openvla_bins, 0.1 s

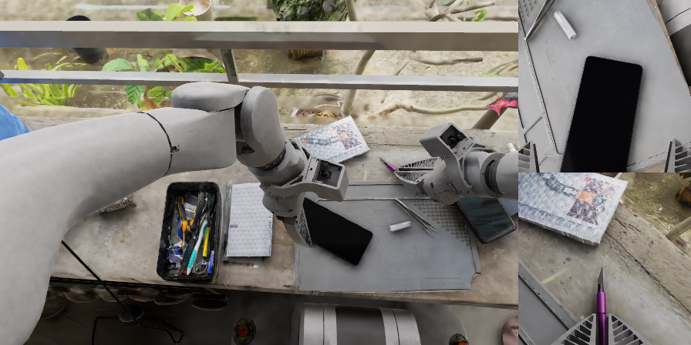R 297 1 853, -27 -1 96, 73 -66 20, 6. L 103 78 761, 38 43 82, -32 89 -33, 106. Camera 834, -8 -37 -93

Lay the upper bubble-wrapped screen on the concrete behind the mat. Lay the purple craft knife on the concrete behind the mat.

127 124 126 128 128 128 4 128 128 128 128 128 128 230
